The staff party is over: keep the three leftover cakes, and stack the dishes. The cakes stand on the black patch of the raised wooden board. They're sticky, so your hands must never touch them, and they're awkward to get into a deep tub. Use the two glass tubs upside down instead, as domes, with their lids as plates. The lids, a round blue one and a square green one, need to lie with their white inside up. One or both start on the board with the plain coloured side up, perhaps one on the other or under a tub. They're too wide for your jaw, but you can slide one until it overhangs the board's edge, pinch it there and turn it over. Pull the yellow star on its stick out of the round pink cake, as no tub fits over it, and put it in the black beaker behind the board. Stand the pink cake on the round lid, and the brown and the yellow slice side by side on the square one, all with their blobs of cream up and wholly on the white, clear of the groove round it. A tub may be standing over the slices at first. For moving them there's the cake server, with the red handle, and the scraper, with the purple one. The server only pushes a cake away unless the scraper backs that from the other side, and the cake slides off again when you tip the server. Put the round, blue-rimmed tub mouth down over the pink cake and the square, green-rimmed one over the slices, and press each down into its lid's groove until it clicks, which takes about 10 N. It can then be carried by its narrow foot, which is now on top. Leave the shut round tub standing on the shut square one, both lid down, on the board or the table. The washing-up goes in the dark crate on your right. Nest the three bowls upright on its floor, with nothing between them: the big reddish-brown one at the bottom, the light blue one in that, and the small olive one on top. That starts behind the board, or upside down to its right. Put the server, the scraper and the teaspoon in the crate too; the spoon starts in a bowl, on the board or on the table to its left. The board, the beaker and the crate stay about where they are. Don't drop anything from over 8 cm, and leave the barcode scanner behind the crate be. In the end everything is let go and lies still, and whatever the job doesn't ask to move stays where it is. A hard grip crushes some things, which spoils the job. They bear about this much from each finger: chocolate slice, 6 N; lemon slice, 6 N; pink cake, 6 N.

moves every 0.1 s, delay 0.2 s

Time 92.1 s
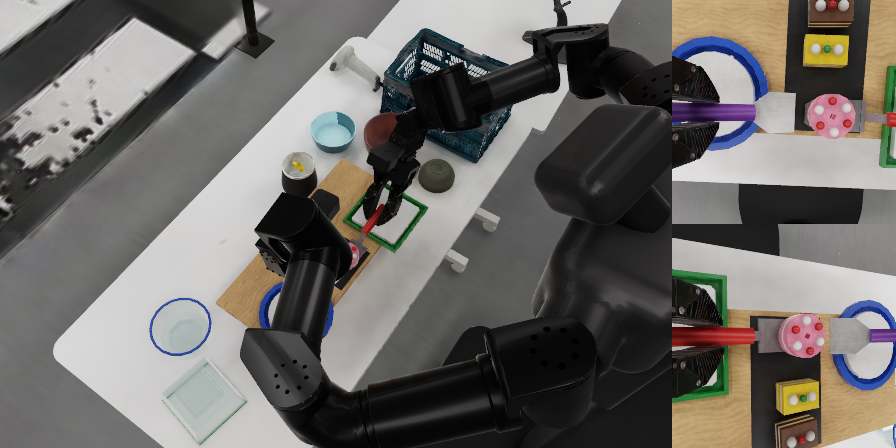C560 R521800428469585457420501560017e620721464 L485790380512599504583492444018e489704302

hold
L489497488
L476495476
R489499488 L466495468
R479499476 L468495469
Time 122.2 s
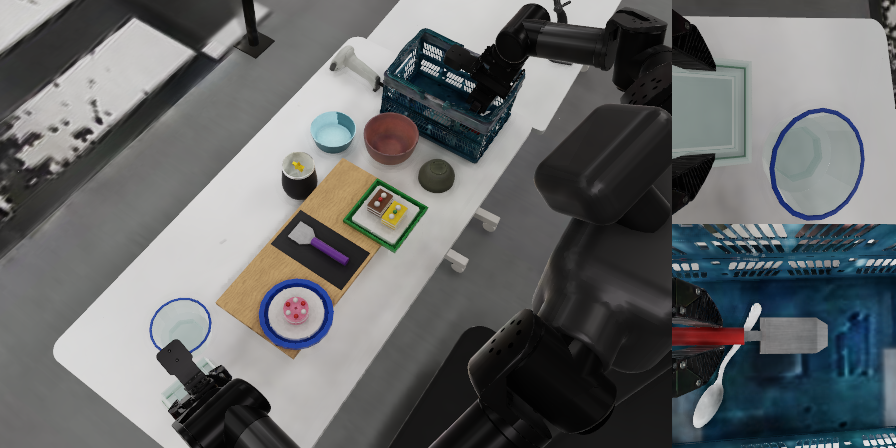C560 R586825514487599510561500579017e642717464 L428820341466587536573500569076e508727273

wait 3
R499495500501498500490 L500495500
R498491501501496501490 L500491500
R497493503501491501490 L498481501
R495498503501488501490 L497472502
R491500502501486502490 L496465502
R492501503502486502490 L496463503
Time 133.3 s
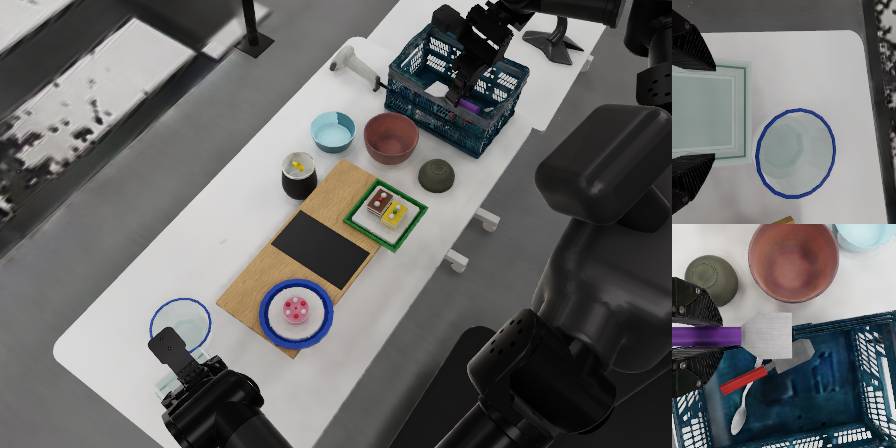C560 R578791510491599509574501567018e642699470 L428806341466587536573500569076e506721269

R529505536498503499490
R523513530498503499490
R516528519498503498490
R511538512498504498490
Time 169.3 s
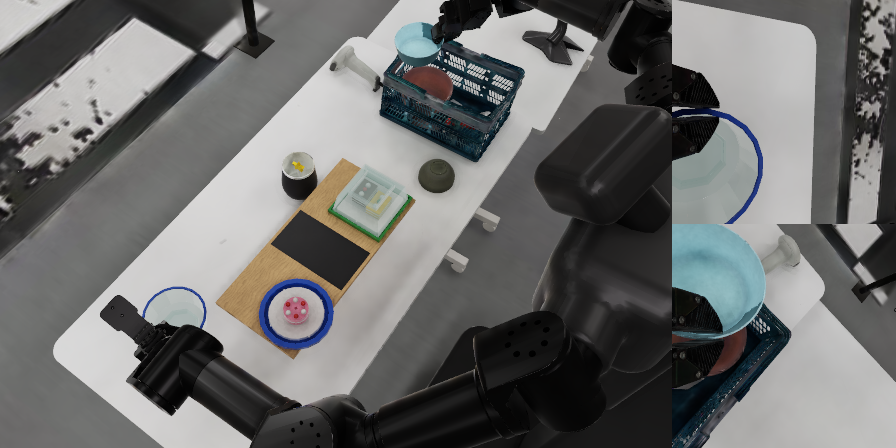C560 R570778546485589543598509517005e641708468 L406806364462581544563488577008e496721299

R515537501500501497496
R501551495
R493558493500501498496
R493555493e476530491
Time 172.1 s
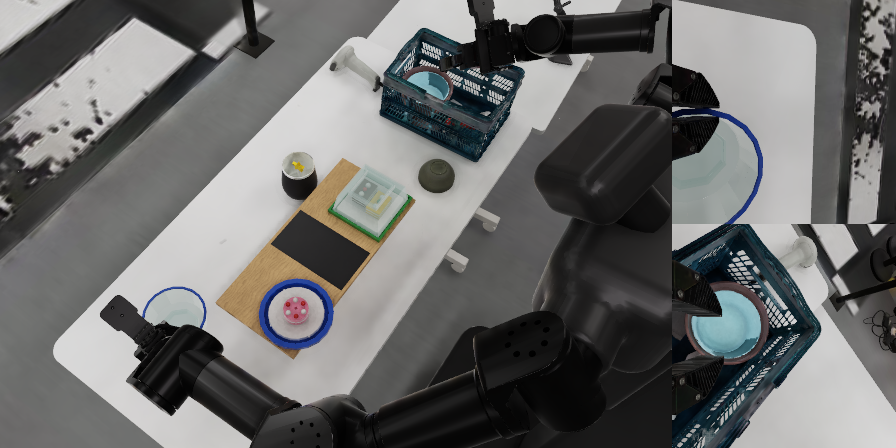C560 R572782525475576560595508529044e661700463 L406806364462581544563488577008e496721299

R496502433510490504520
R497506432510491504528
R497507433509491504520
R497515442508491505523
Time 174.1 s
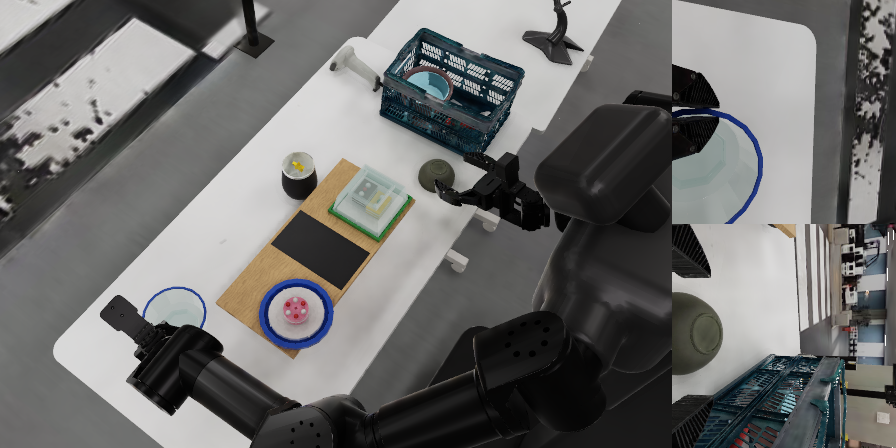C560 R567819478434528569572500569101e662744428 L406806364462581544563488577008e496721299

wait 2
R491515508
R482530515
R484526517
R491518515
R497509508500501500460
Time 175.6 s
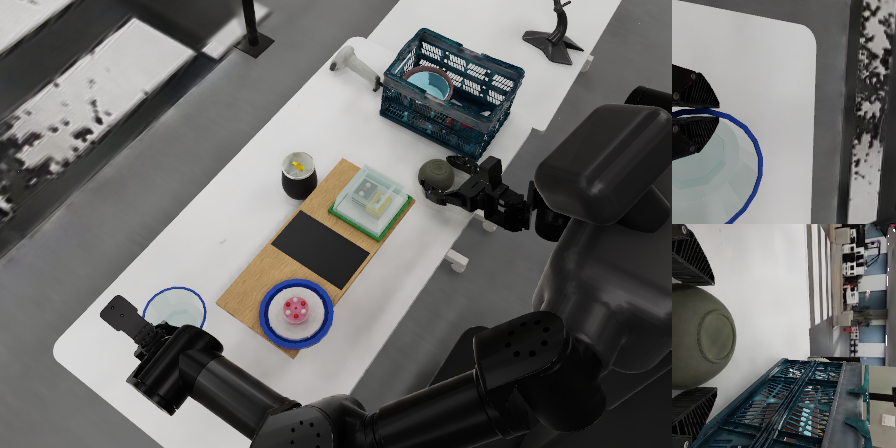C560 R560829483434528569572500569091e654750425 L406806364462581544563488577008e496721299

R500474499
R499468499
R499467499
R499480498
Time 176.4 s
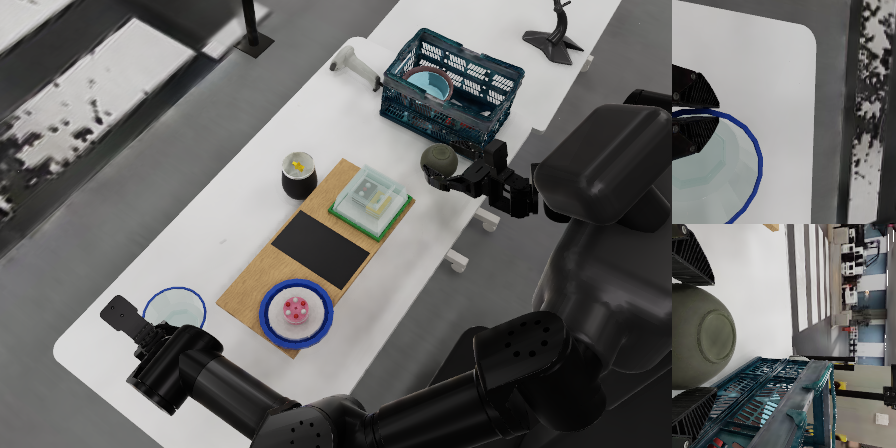C560 R560815484434528570572500569091e663741433 L406806364462581544563488577008e496721299

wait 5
R494491507496500496490
R488482513493500493490
R482471518493500493490
R481473516491500492490
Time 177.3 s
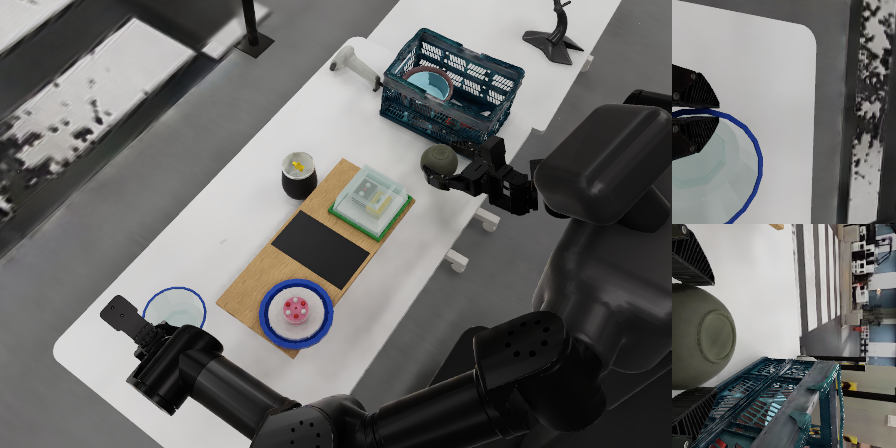C560 R559813486436536568572500569091e664737437 L406806364462581544563488577008e496721299

R487481510510490481490
R493489505528479471490
R500500499532476467490
R499498500533476467490
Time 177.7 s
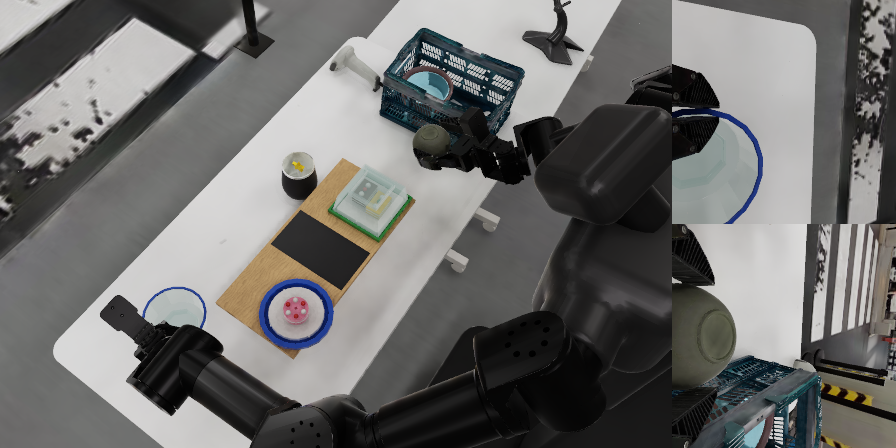C560 R554806490439546564558471576091e663727449 L406806364462581544563488577008e496721299

R498498501533477468490
R498497500532476468490
R499499500532476467490
R499498500533477468490e484504505
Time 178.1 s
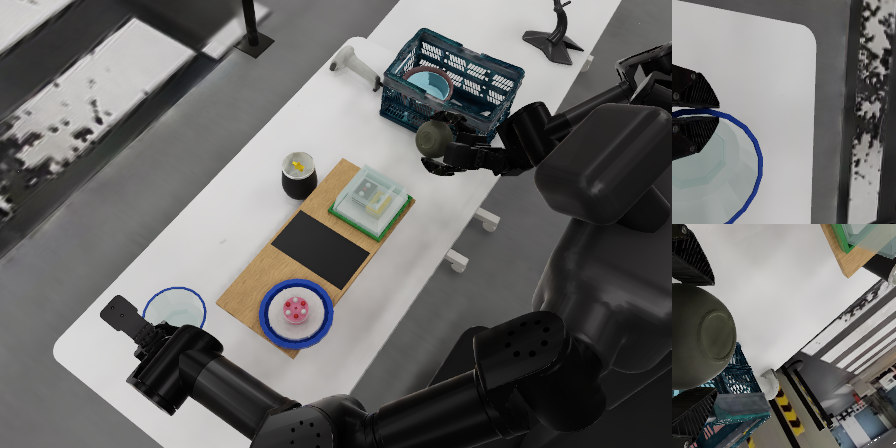C560 R554807490438546564503420560091e657723455 L406806364462581544563488577008e496721299

R499499498532477468490e481504506
R500501496532477467490
R500501498533476467490
R501502499534475466490
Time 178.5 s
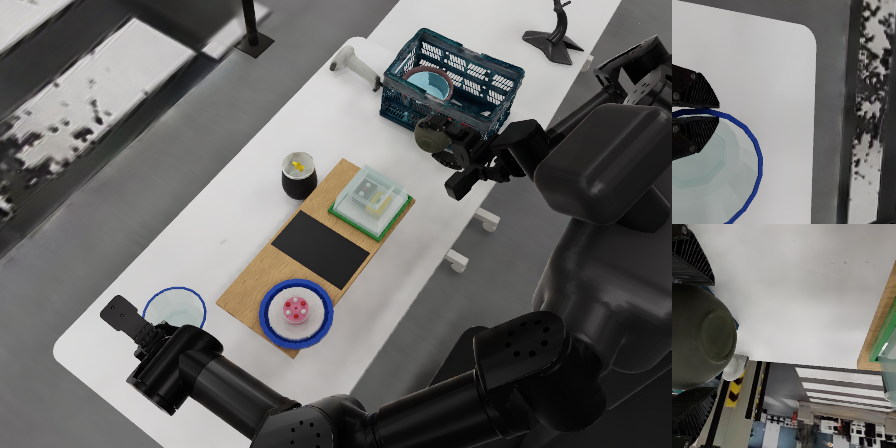C560 R554805490438546564448415510091e650722459 L406806364462581544563488577008e496721299

R503502502535475465490
R503500503537474464490
R503500505538473463490
R503499507539473463490e497478510
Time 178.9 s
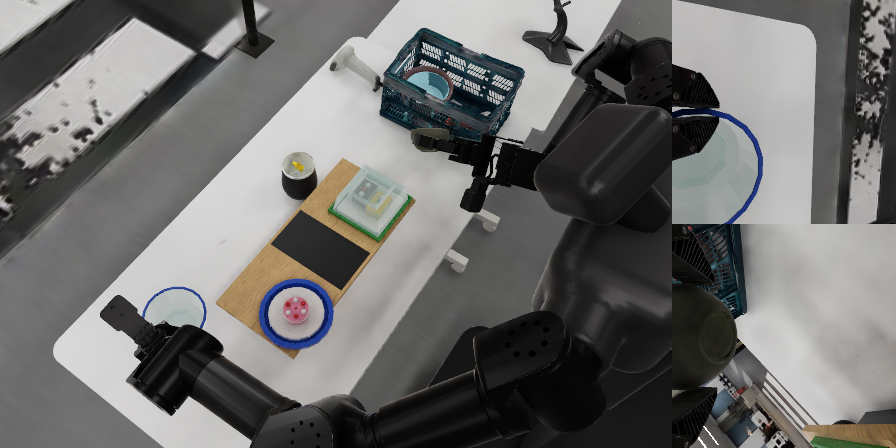C560 R553806488438547563422455457091e640718464 L406806364462581544563488577008e496721299

R502514509523486480490e498501500
R501531509506498496490
R499543499
R501542501
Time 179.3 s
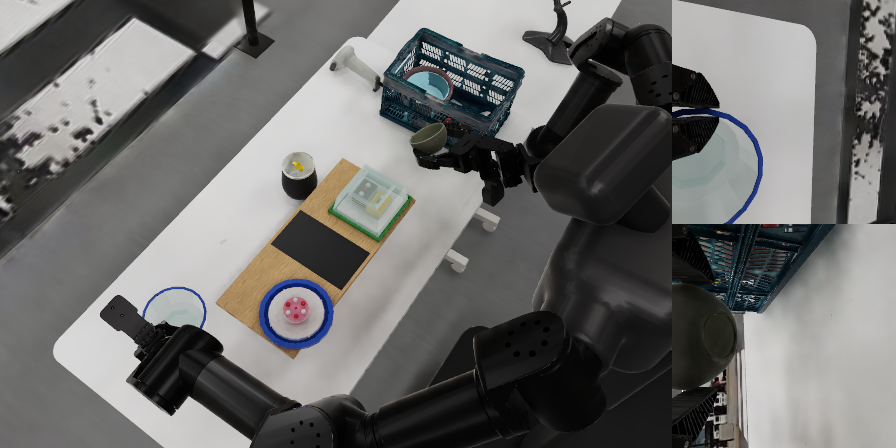C560 R554813490438546564428500431091e636717465 L406806364462581544563488577008e496721299

R501529502
R501516502
R500510503
R499511502
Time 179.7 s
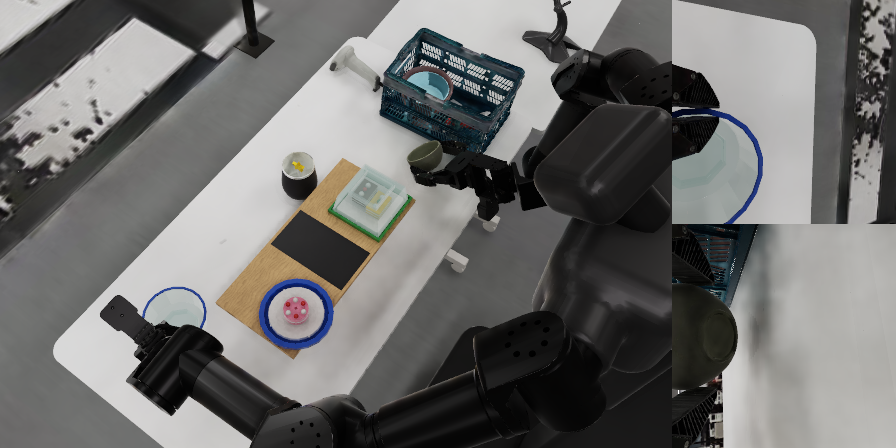C560 R555826490439546564428500431091e630727460 L406806364462581544563488577008e496721299

R500506502500500501514
R500501501500500501512
R500500501500500500510
R500500501500500500506
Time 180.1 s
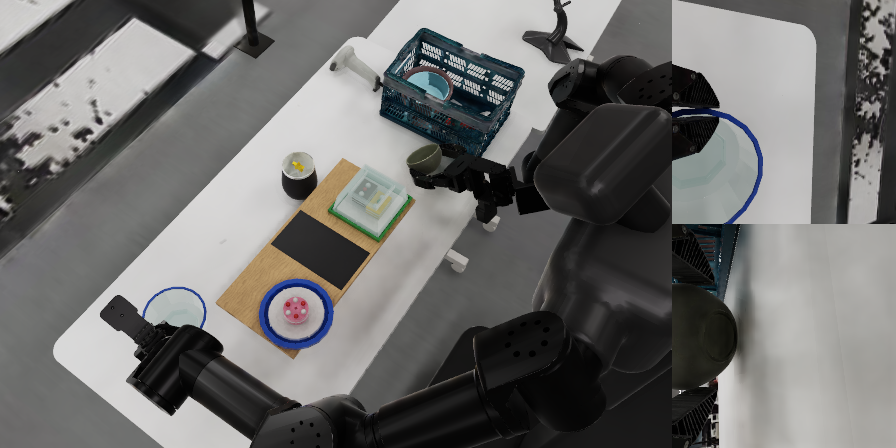C560 R554828490438546564428500431096e629729458 L406806364462581544563488577008e496721299

hold
hold
hold
hold
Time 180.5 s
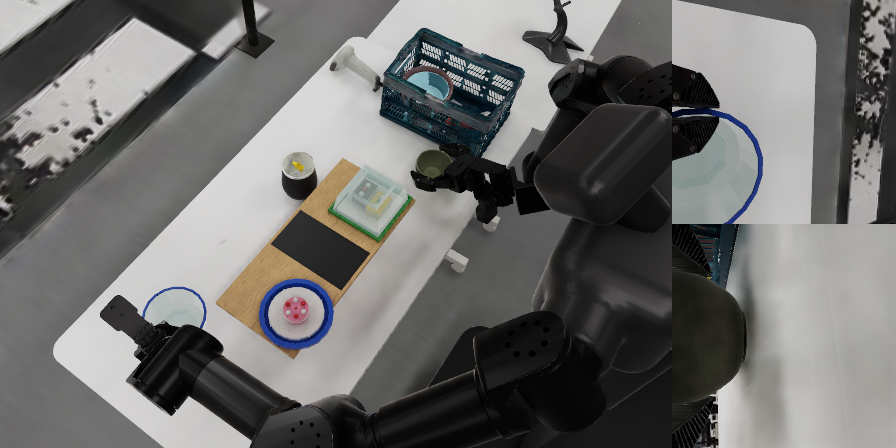C560 R554828490438546564428500431102e630729459 L406806364462581544563488577008e496721299

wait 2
R505493495
R510487490
R513487488
R512489488
R510480490e517486507
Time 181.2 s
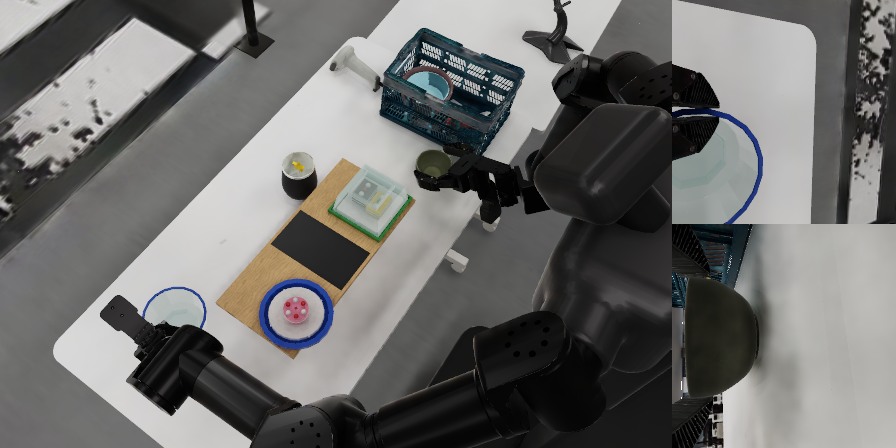C560 R557824487438545564428500431102e633726460 L406806364462581544563488577008e496721299

R508471492e521479510
R503460497
R499454498
R499471499
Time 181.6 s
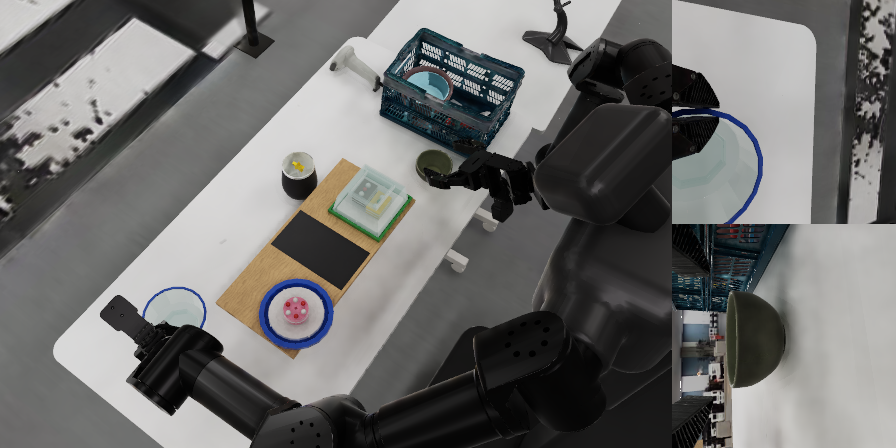C560 R561813484438546564428500431102e639719463 L406806364462581544563488577008e496721299

R499491499
R501501498
hold
hold
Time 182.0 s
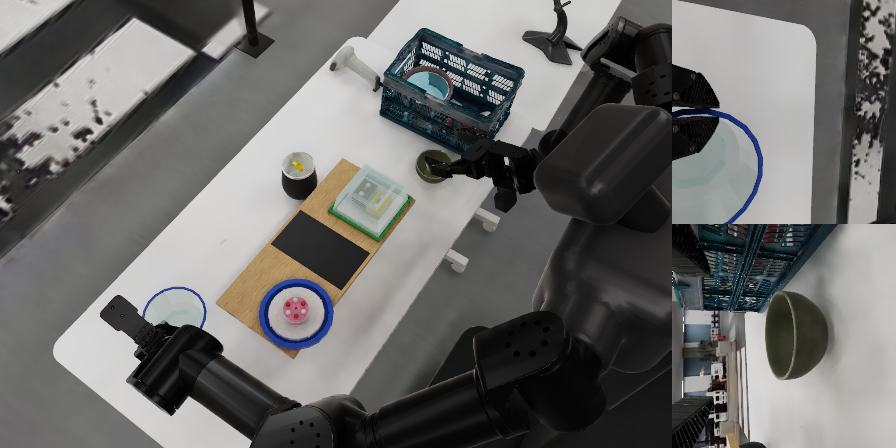C560 R560806484438545564428500431102e643714465 L406806364462581544563488577008e496721299

R501501499486511514500
R501500499472521528500
R501502497468523532500
R501501497467524533500
R499499496467524534500e527515483
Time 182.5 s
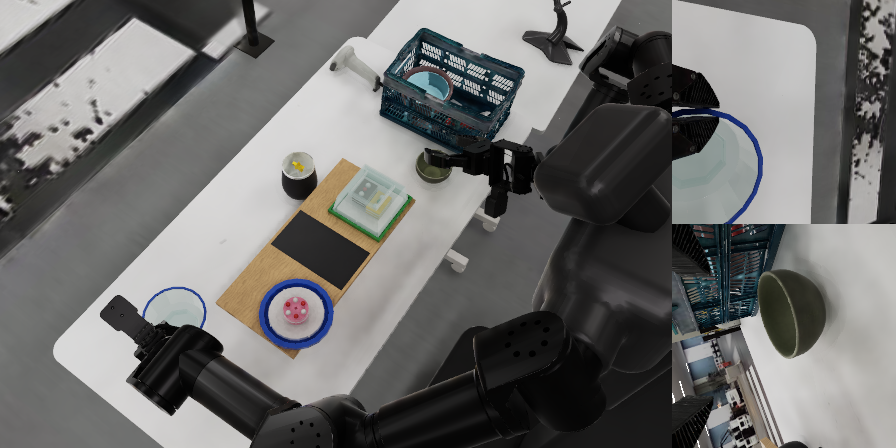C560 R561806485439546564421456456102e645718462 L406806364462581544563488577008e496721299

R499497498465526536500e535512481
R502496501463528538500e538508480
R500492503462530541500e537504480
R500491505460532543500e536502480
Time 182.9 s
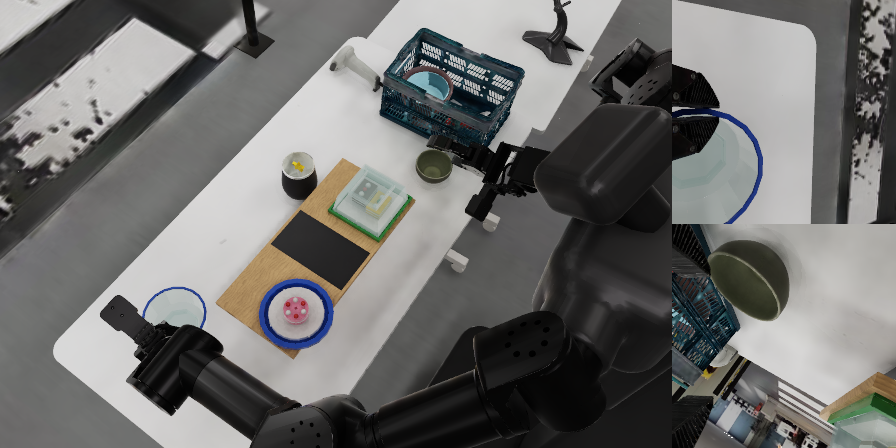C560 R560808483438547563443418505102e653723456 L406806364462581544563488577008e496721299

R501489508460533543500e533500481
R502490511461533542500e529501481
R504493512465530537500
R505498508468526533500
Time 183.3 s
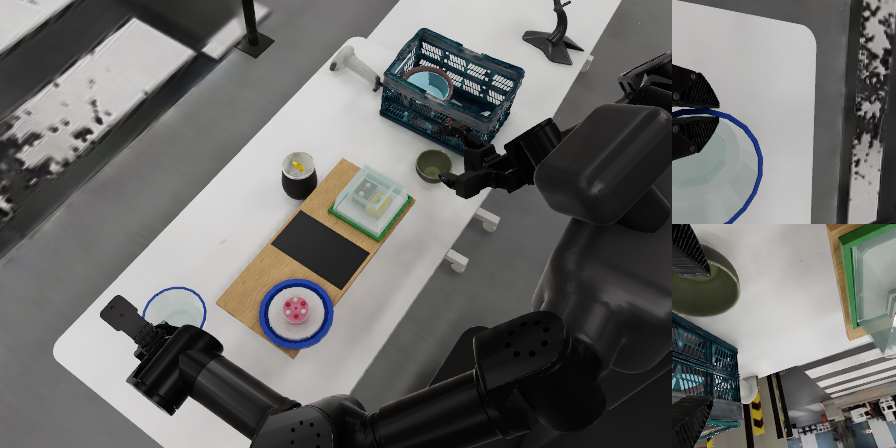C560 R559807482437546563508424564102e664725449 L406806364462581544563488577008e496721299

R504500505468525532500
R505501505468525532500
R504501504468525532500
R505506496479508508480e509501490
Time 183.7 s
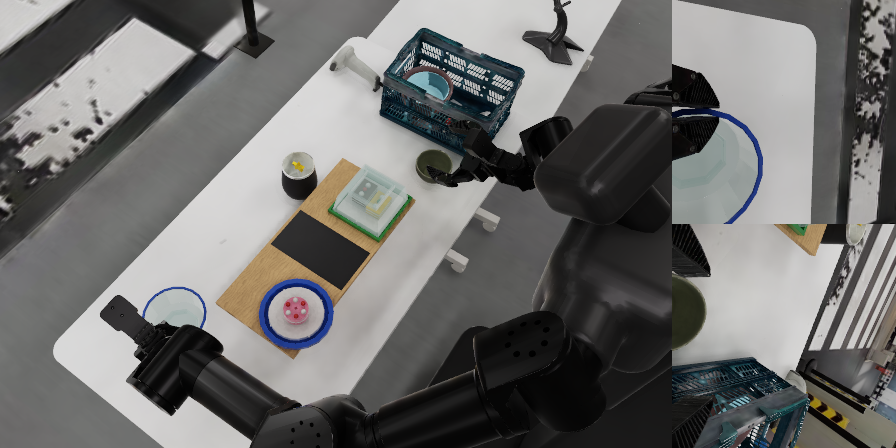C560 R559805483438545564561478576102e671728442 L406806364462581544563488577008e496721299

R503508489489490487480e503477521
R498501488493484481464
R496501486493484481473
R496502485492483481464
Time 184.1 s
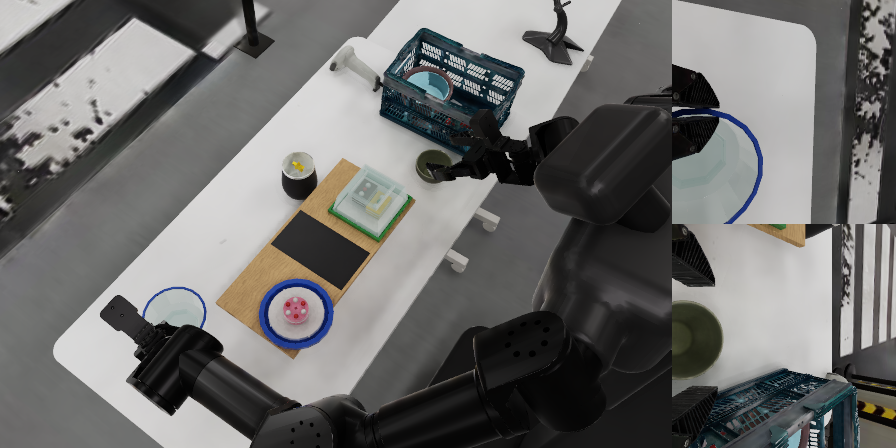C560 R561810479441564550560493580079e671725442 L406806364462581544563488577008e496721299

R496502486493483481475
R496502489494485484470
R495501490494488487481
R497501496497492491484
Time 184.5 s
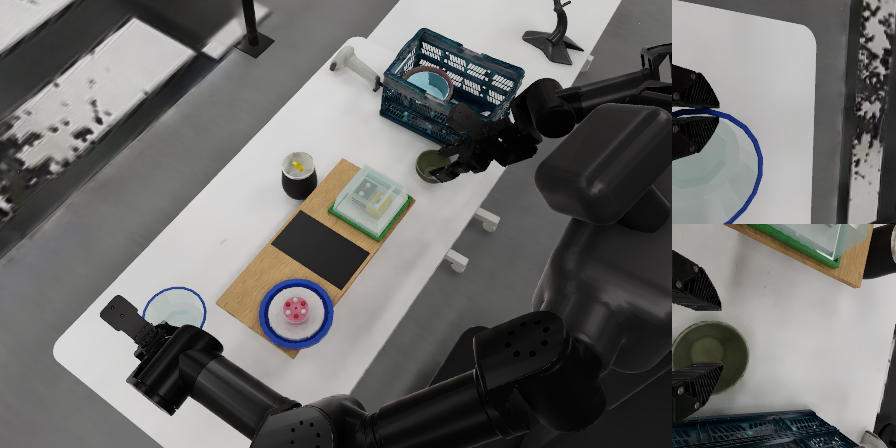C560 R560812471452583527537491593041e665719453 L406806364462581544563488577008e496721299

R496500497498495495491
R500501498499498497495
hold
hold
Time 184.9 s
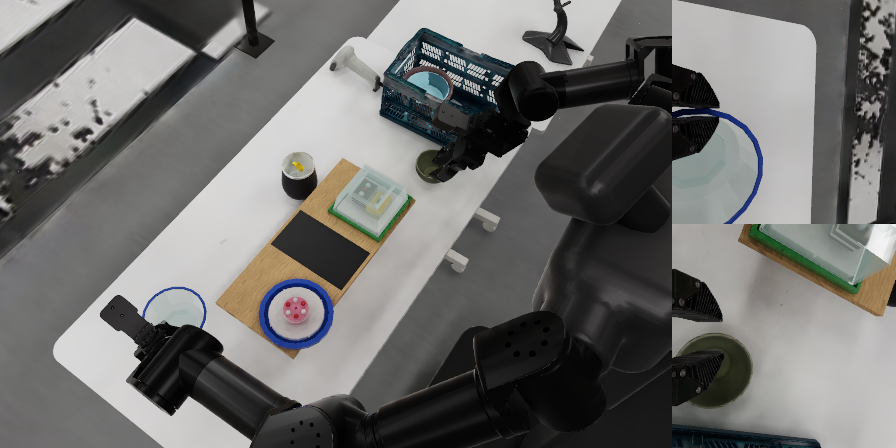C560 R560812470458589520528491596026e660721455 L406806364462581544563488577008e496721299

hold
R499520502
R497538505
R499537502
R498525502
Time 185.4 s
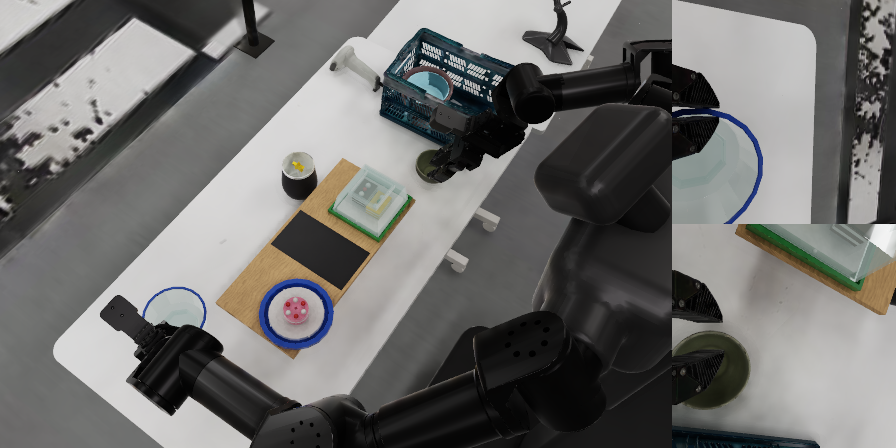C560 R559820471458588521528491596025e658724454 L406806364462581544563488577008e496721299

R498511502500500500474
R499504500499500500474
R499500501500500500484
R500500501500500500495
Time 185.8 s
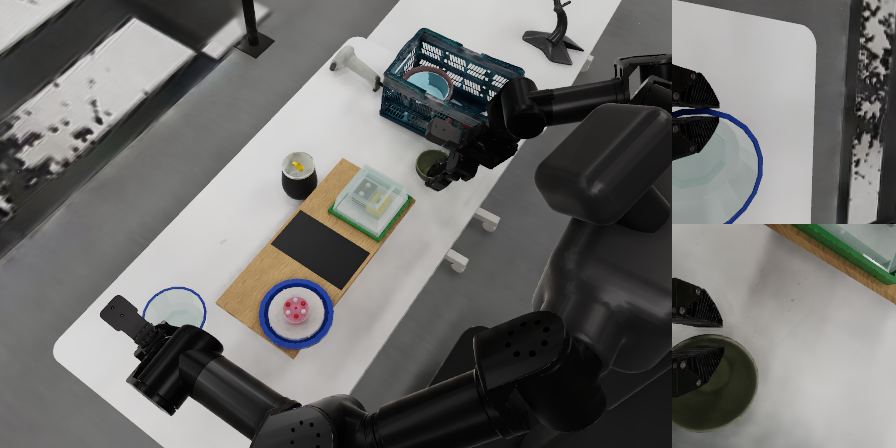C560 R559826471459589520528492596006e656728452 L406806364462581544563488577008e496721299

R500500501500500500495
R500500500500500500495
R500495500
R500490501
R499480502
R499473502
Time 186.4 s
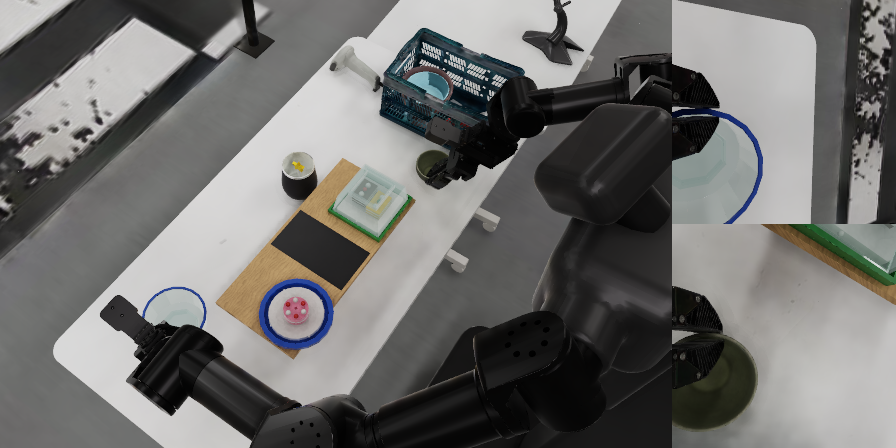C560 R559825471459589519528492596006e656727453 L406806364462581544563488577008e496721299

R498468502
R499466503
R498478503
R498492503
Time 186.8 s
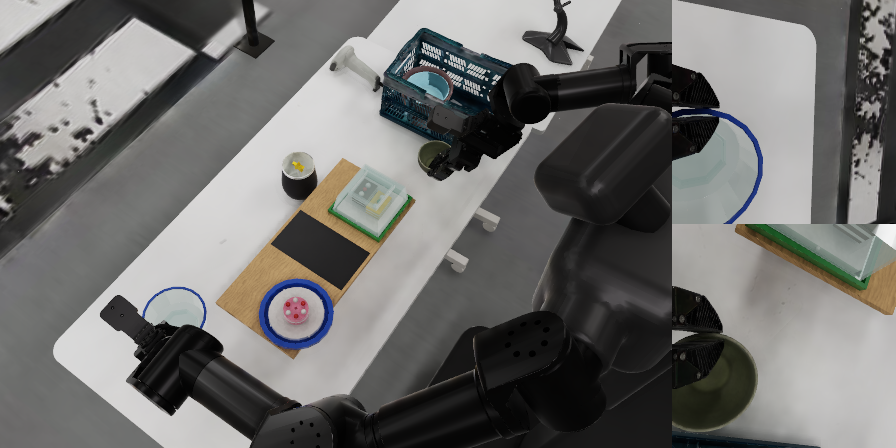C560 R559813471459589519528492596006e657723455 L406806364462581544563488577008e496721299

hold
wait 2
R500475500
R500451500499498500495
R497438505
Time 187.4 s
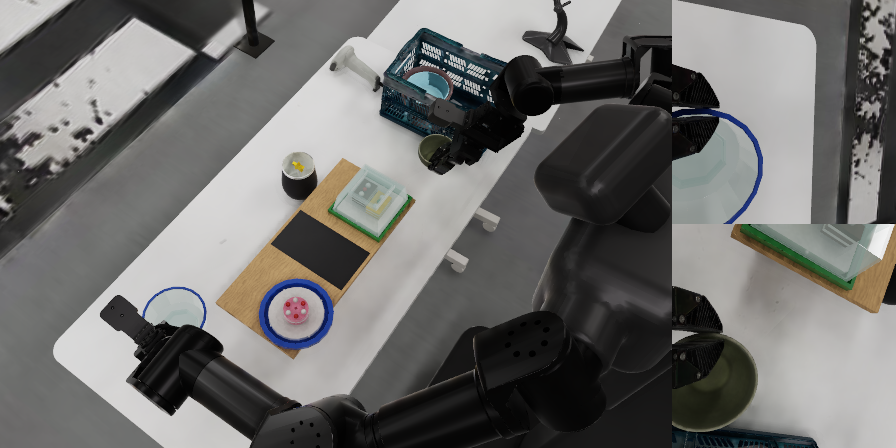C560 R559809470460590518528493596006e658718457 L406806364462581544563488577008e496721299

R497438505500498501495
R498443506
R500446512501498501495
R505458521500498501495
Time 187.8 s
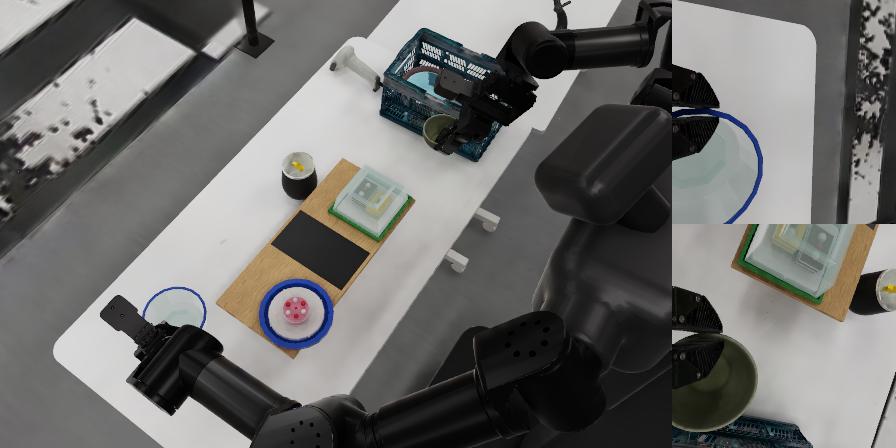C560 R559785471459590515525495597006e660703462 L406806364462581544563488577008e496721299

R508467530500498501495
R515483541500498499495e508499496
R519492549500498499495e510532491
R518500551497501501495
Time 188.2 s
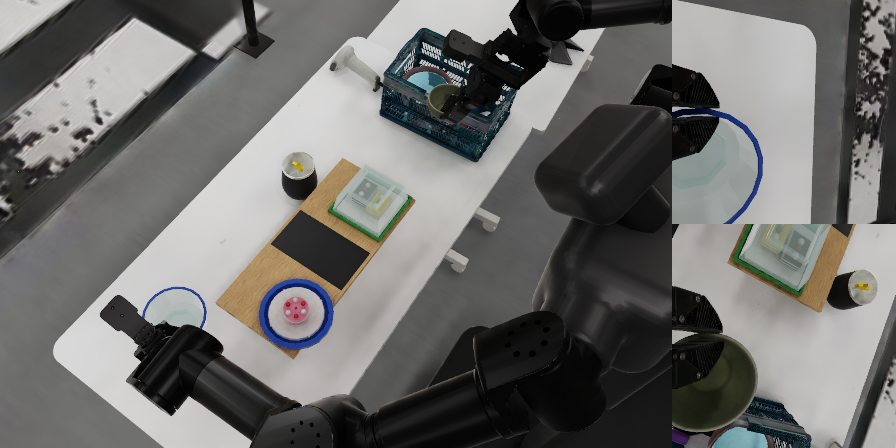C560 R563771482458590513519494598006e663690464 L406806364462581544563488577008e496721299

R515501555
R511515549499500500495
R505522543498499500495
R507518527
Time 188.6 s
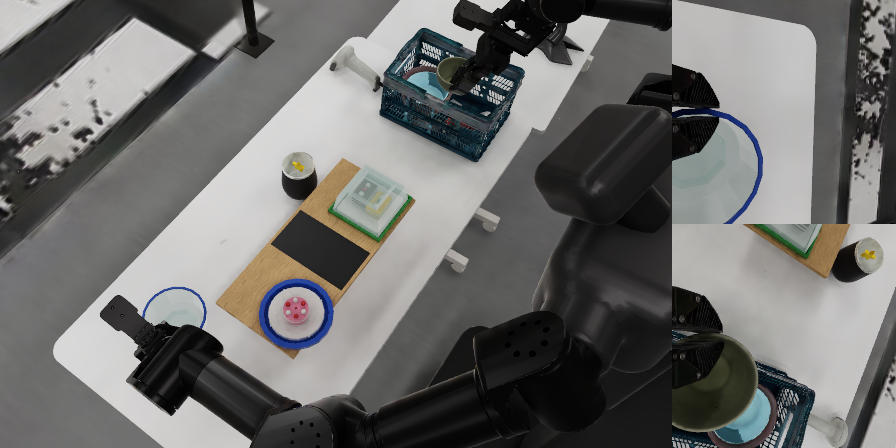C560 R567773502456589510519498598006e662691463 L406806364462581544563488577008e496721299

R503530523500499497495e462466513
R492539527498498499495e447478516
R494548535499498497495
R493552533
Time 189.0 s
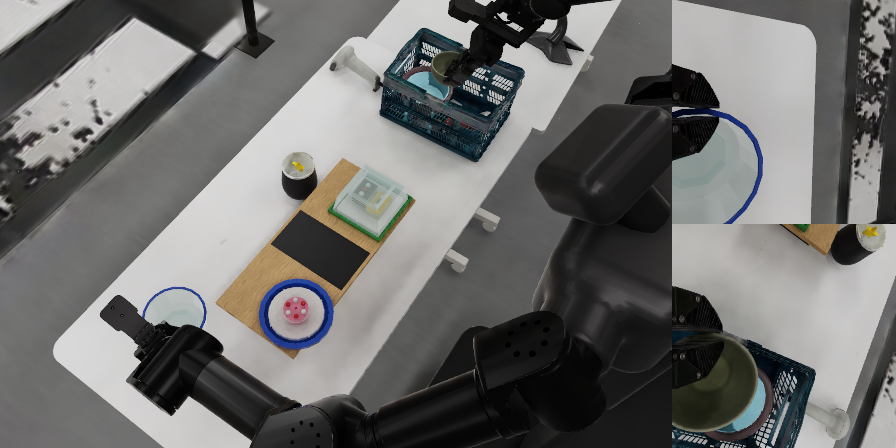C560 R566783514456589508517500599006e648678469 L406806364462581544563488577008e496721299

R490551533499498498495
R489550533
R494548525500499499495
R499545515
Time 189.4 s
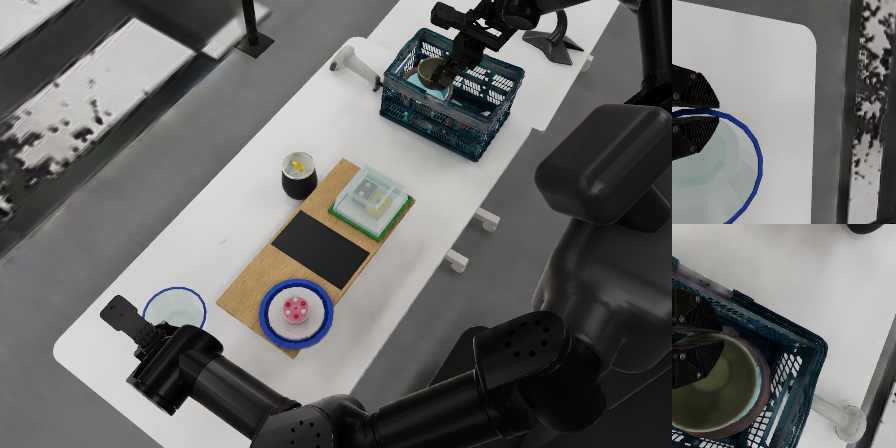C560 R561802528457590505514502599006e626686472 L406806364462581544563488577008e496721299

R502534507
R501523502
R500510501500500500514
R499503500500499500507
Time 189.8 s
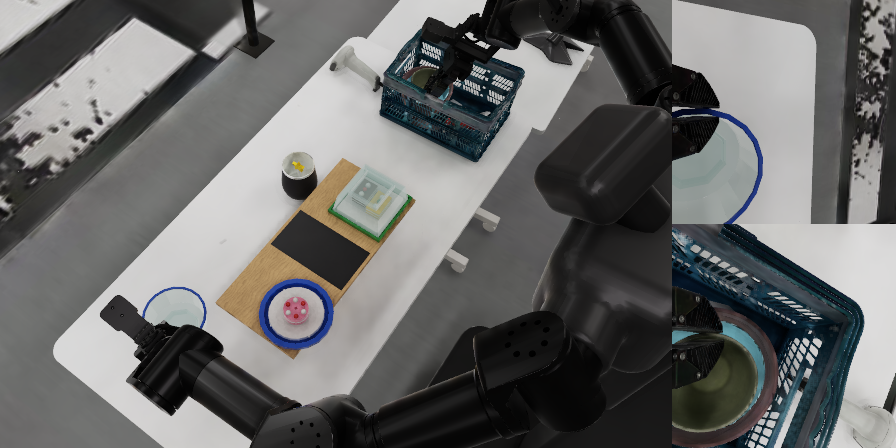C560 R561816532457590505514502599006e615700470 L406806364462581544563488577008e496721299

hold
R499501498
hold
hold
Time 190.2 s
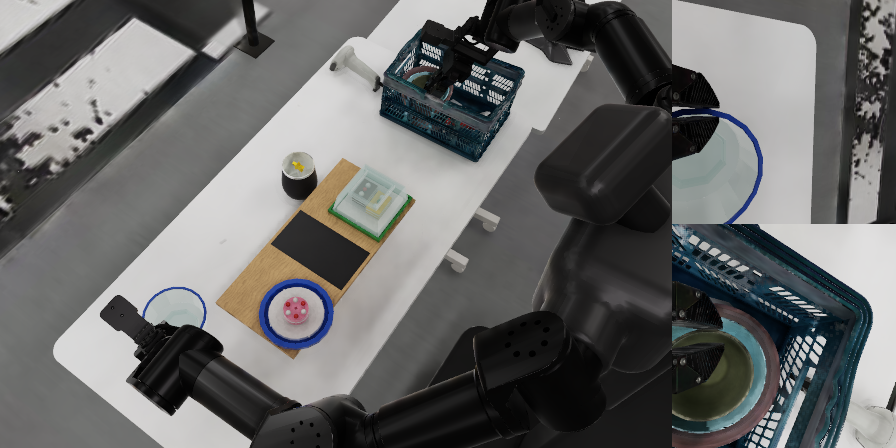C560 R560817532457590505514501599013e615702470 L406806364462581544563488577008e496721299

R500488499
R500476499
R499468502
R499467501
